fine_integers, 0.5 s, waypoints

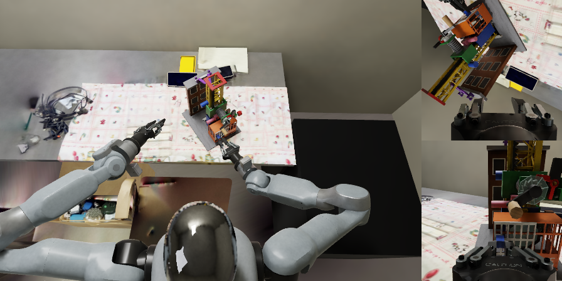R 542 -68 87, 83 50 -25, 51 -86 0, 14. L 520 177 304, 80 -40 -45, 14 85 -51, 50. Camera -1 -19 1221, 43 -1 -90, -2 -100 0
54244,-6794,8696,-21701,-5920,-16868,1380,52008,17744,30360,-1518,21012,-6619,4984

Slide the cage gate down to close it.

54274,-6784,6795,-21635,-6021,-16987,0,52021,17765,30361,-1524,21000,-6634,4993
